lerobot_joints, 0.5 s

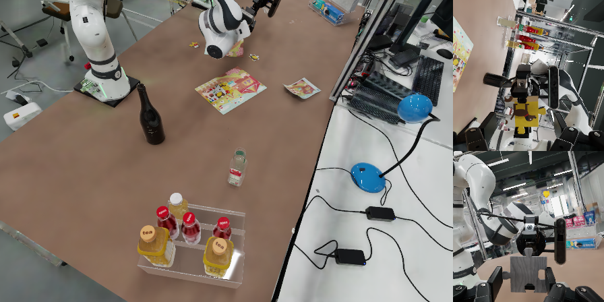R joints 50 21 -19 -125 120 101 -132, 440 5 285, -2 100 0, 97 2 -25, 58. L joints -13 17 -16 -130 -112 110 46, 448 43 290, 2 -100 0, 26 1 97, 74. Camera 851 -1140 873, -20 53 -82, 90 44 6
{"right_j1.pos": 49.5, "right_j2.pos": 20.6, "right_j3.pos": -19.0, "right_j4.pos": -125.5, "right_j5.pos": 120.1, "right_j6.pos": 100.8, "right_j7.pos": -132.1, "right_grip.pos": 64, "left_j1.pos": -13.1, "left_j2.pos": 16.6, "left_j3.pos": -16.3, "left_j4.pos": -129.7, "left_j5.pos": -112.2, "left_j6.pos": 109.5, "left_j7.pos": 46.3, "left_grip.pos": 83}

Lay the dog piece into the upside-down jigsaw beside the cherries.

{"right_j1.pos": 49.6, "right_j2.pos": 20.0, "right_j3.pos": -19.2, "right_j4.pos": -125.9, "right_j5.pos": 119.7, "right_j6.pos": 101.0, "right_j7.pos": -131.6, "right_grip.pos": 20, "left_j1.pos": -13.0, "left_j2.pos": 16.4, "left_j3.pos": -16.3, "left_j4.pos": -130.1, "left_j5.pos": -112.1, "left_j6.pos": 109.4, "left_j7.pos": 46.2, "left_grip.pos": 83}
